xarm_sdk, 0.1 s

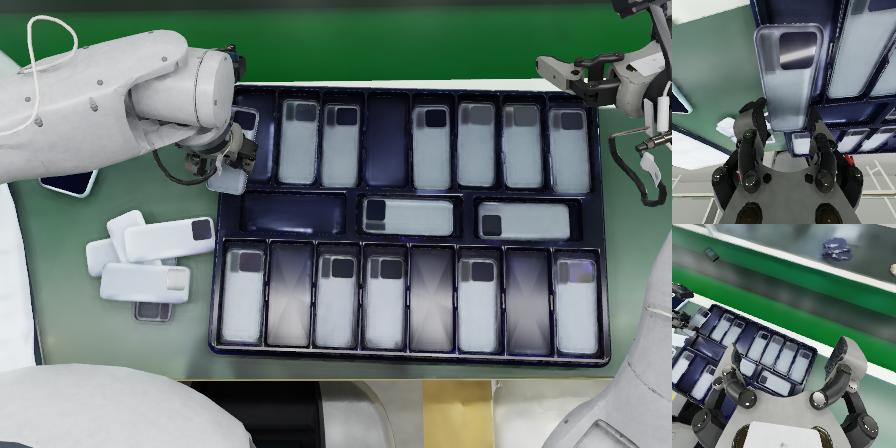R 456 -442 329, 76 32 -57, 39 -92 0, 121. L 402 -23 85, -2 0 -100, -15 -99 1, 52. Camera 151 -196 900, 19 3 -98, 0 -100 -3
right.set_servo_cartesian([455.5, -442.2, 328.9, -179.7, -55.4, 22.7])
right.set_gripper_position(850)
left.set_servo_cartesian([402.1, -23.2, 84.6, 179.6, 1.2, -8.4])
left.set_gripper_position(365)

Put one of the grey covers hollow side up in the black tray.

left.set_servo_cartesian([414.7, -35.8, 86.4, 179.1, 0.7, -5.9])
left.set_gripper_position(294)
